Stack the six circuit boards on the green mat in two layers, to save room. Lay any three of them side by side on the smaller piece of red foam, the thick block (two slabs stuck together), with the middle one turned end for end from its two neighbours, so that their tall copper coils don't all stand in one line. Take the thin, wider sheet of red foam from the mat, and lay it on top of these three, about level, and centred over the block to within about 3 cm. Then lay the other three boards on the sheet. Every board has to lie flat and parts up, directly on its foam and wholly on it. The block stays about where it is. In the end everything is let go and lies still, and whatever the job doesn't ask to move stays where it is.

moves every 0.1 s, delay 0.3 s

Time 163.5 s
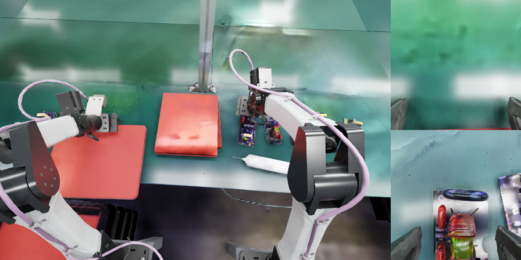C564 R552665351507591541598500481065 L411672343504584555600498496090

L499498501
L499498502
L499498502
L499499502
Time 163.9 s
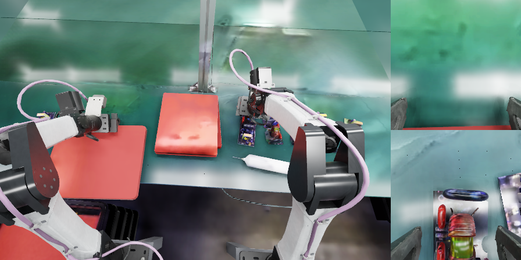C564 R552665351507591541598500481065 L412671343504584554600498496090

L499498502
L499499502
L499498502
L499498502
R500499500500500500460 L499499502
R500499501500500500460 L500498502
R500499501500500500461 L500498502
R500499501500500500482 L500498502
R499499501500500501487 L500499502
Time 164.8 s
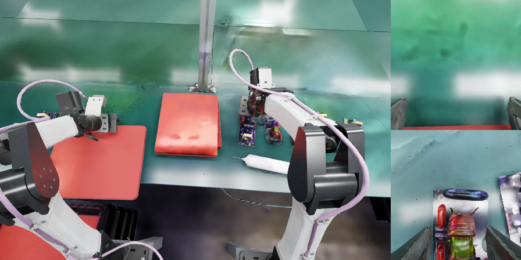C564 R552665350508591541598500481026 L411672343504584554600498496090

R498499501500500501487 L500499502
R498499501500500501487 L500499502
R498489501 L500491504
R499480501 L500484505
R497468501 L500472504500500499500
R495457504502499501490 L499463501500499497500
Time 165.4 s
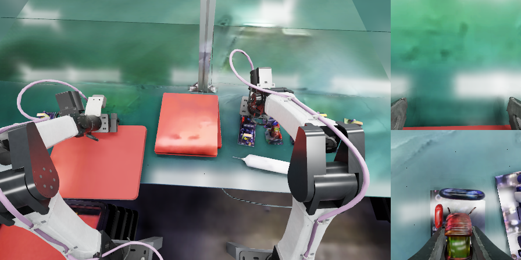C564 R553665350509591540598499481022 L411671343503584554600498496090

R486452506504497501490 L500465487500496492500
R478450505505495501490 L500473473500494487500
R470453502505493500490 L501484460499492483500
R463455501505492500490 L505495453497492481500
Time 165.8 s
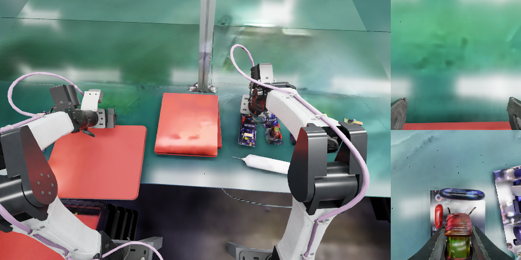C564 R552660350507593536598500481022 L410661345503582557600499497090

R465458500505492501490 L509500453497493479466
R469460500506493501490 L510500455499494479466
R476463500506495501490 L509499456500494479481
R479464501506496501490 L510499456501494479500
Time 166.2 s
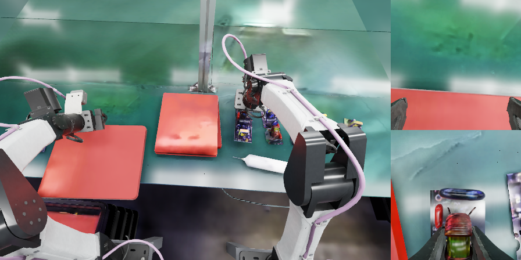C564 R543653349505593536599500488022 L407654333507581559599486508075

R485467504507497501490 L511499457501494479500
R490469505507498501490 L512500457501494479500
R495473505507499501490 L512501457501494478500
R496473506507499501490 L512502457502494478500
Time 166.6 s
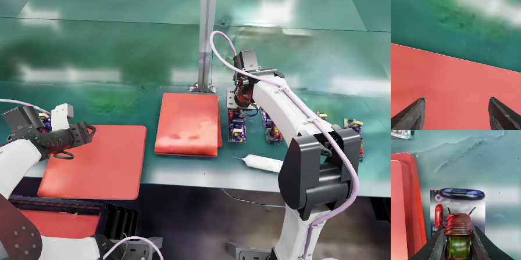C564 R537651348503594535600500493022 L406652321512578561595473516056

R496473507508499501490 L513502457502494478500
R496473507508499501490 L515501457503494478500
R496475507507499501490 L515500458504494478500
R496481507506500500490 L516500458505494479500
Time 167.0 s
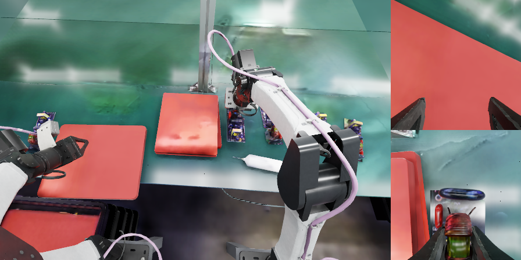C564 R536650348503594535600500493022 L404651306517574565586457527056

R498492505503500500490 L517501459505494479500
R500502501 L518501459506494478500
R502505500 L518502460508494478500
R502505500 L519503460509493477500
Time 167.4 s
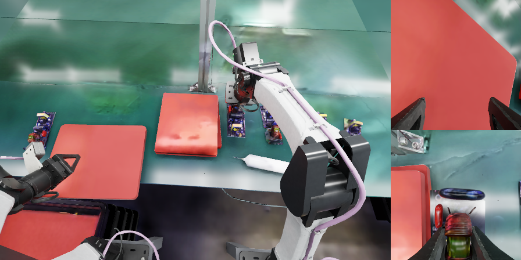C564 R535642350501591542600501494022 L402650292519569570574443536056

R502505500 L520505463511493476500
R502505500 L521507467513492475500
R501505500 L522510473515493474500
R501505500 L522510478517493475500
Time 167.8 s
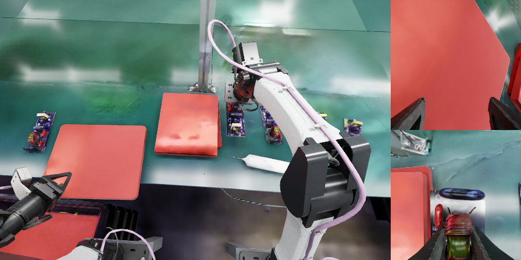C564 R535642350502591542600501494022 L400651278519563576559431542056

R501505500 L520510485519493476500
R501505500 L518510489521492478500
R501505499 L516511495522492479500
R501505499 L514509499521492481500
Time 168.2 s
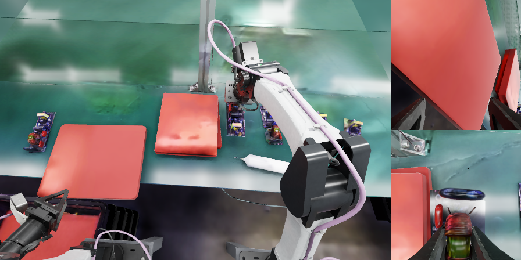C564 R535642350502591542600501494022 L401657268521551583538417541056

R501505499 L510503503518494485500
R501505499 L506499504516494488500
R501505499 L502498504514493490500
R501505499 L503498503513493488500
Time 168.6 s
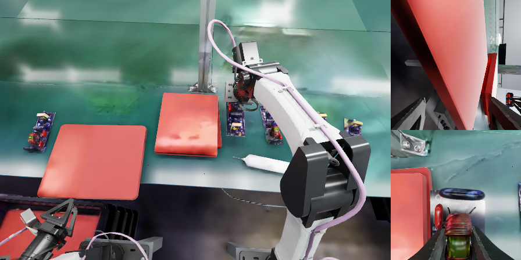C564 R535642350502591542600501494022 L405664265523535591520407530056

R501505499 L504498504512493487500
R500504499 L503497504511494487500
R500503500 L504497504511494487500
L504497503511494486500
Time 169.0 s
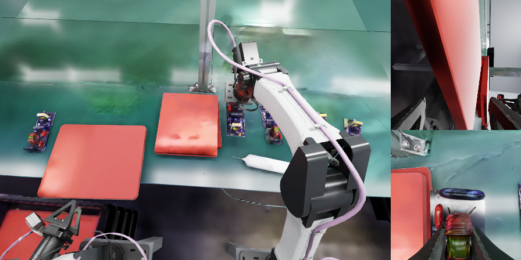C564 R535642350502591542600501494022 L405667265521526594516404523056

L504495503509494487500
L504491503508495488500
L504488503506496489500
L505489503506496489500
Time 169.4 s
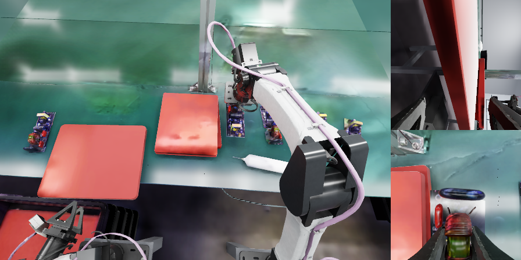C564 R535643350502591541600501494022 L405670265520520596512402518056

L505489503506496488500
L505489503505496488500
L505490503505497489500
L504491502503498491500
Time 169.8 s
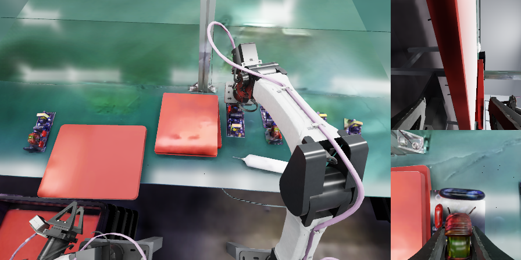C564 R535643350502591541600501494022 L404670265519519596512402517056

L503494502502499493500
L503496501501499496500
L501498500
hold
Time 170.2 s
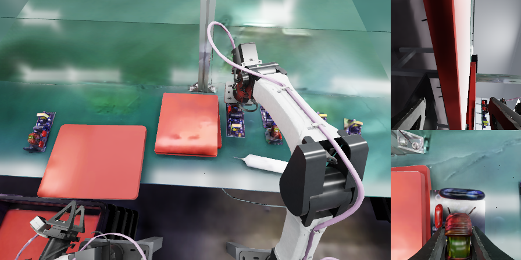C564 R535643350502591541600501494022 L405668265517514597504401514056

hold
hold
hold
R490499500
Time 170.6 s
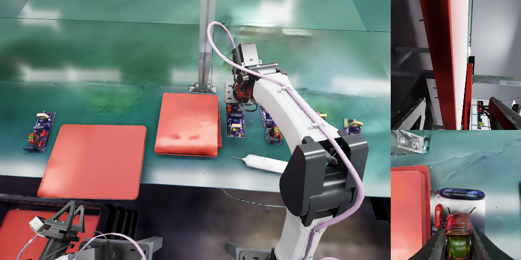C564 R535643350502591541600501494022 L405667265517514598503401513056

R480500501
R468500501
R458500501
R456500500
R459500500
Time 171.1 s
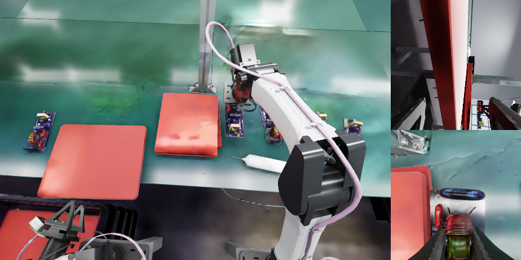C564 R532644350502591541600500493022 L405667265517514598503401513056

R462500499
R464501499
R463501498
R463502497
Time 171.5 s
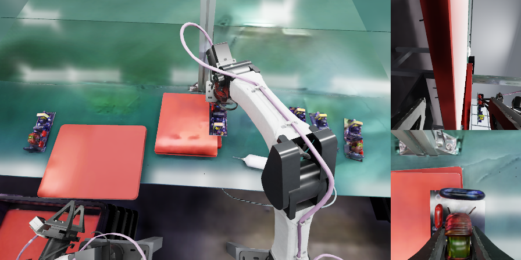C564 R517645352501591542600501495022 L405667265517514598503401513056

R476502496
R480503496
R483503496
R484503499
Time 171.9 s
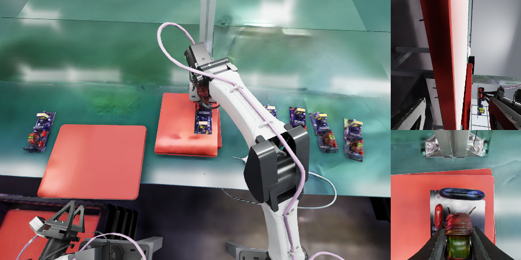C564 R504645353500591542600502496022 L405667265517514598502401513056

R482504497
R484505496
R487504497
R490503497
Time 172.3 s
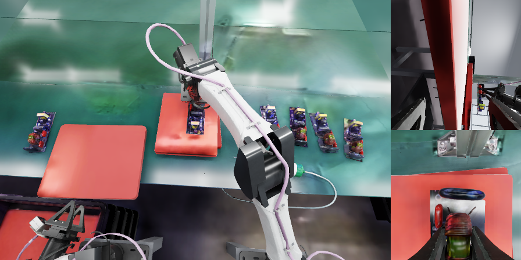C564 R499647353501591542600502494022 L405667265517514598503401514056

R494502497
R495503497
R494504498
R494506498
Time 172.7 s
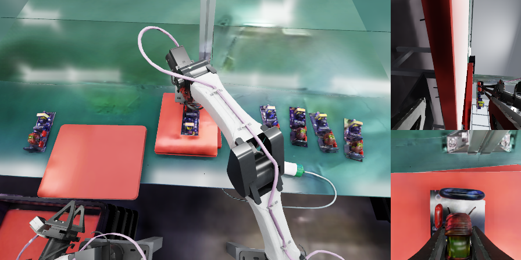C564 R496648353501591541600501494022 L405668265517514598503401514056

R493506498
R494504499
R495502499
R496501500
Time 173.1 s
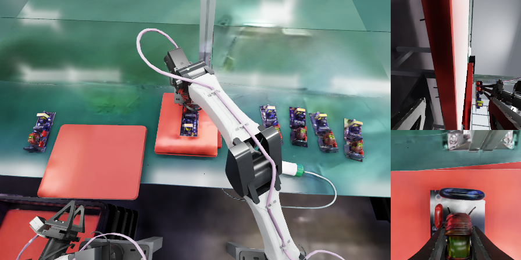C564 R495650353502591540600501493022 L405668265517514598503401514056

R497501500
R497500500
R497500500
R497500500
R498500500
R499500500
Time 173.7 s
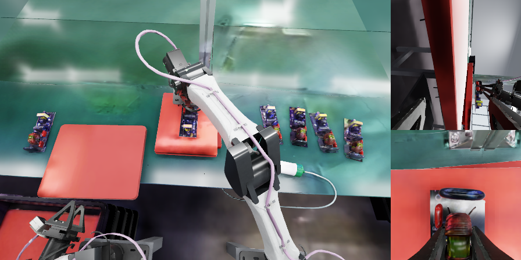C564 R495650353502591541600501493022 L405668265517514598503401514056

hold
R500498501
hold
hold
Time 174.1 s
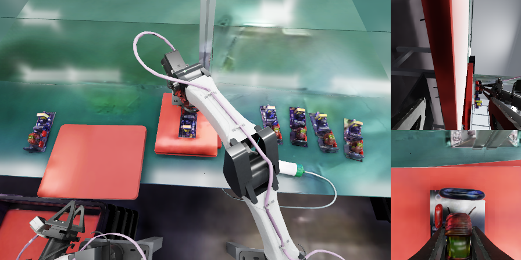C564 R494651353503591541600500494022 L405668265517514598503401514056

hold
R499501498499499500490
R498504497
R498506497
R498509497
R499511496
R500511496
R500508496498499500529
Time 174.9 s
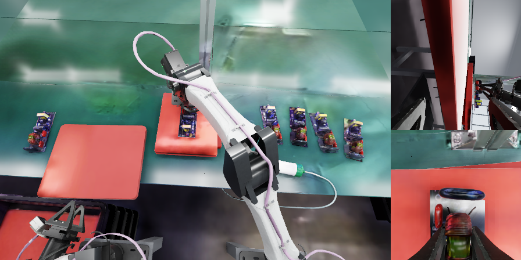C564 R494651353502591542600500494022 L405668265517514598503401514056

R499504497499499500529
R500504496499499500522
R501503495
R501497491
